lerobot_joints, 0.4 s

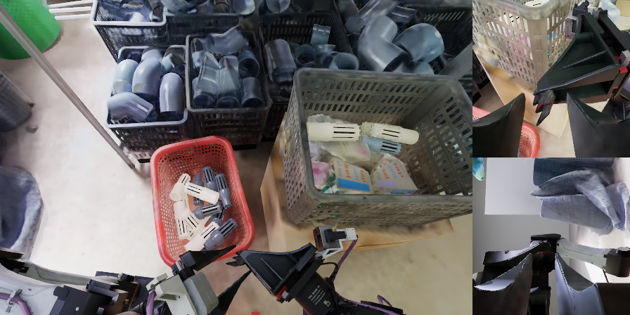R joints 84 45 44 -1 34 90, 100 -4 631, 65 76 -2, -1 -3 -100, 23. L joints -97 51 56 -6 -47 -1, 88 16 638, 64 -77 -2, -77 -64 0, 45. Camera 55 25 1082, 46 3 -89, 11 -99 2
{"right_j1.pos": 84.0, "right_j2.pos": 45.3, "right_j3.pos": 44.5, "right_j4.pos": -0.8, "right_j5.pos": 34.4, "right_j6.pos": 90.2, "right_grip.pos": 26, "left_j1.pos": -97.2, "left_j2.pos": 50.8, "left_j3.pos": 55.6, "left_j4.pos": -6.3, "left_j5.pos": -46.7, "left_j6.pos": -0.8, "left_grip.pos": 51}

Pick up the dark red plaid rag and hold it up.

{"right_j1.pos": 84.6, "right_j2.pos": 44.4, "right_j3.pos": 45.5, "right_j4.pos": -1.8, "right_j5.pos": 34.4, "right_j6.pos": 90.2, "right_grip.pos": 0, "left_j1.pos": -97.7, "left_j2.pos": 50.8, "left_j3.pos": 56.0, "left_j4.pos": -6.2, "left_j5.pos": -47.5, "left_j6.pos": -0.1, "left_grip.pos": 38}
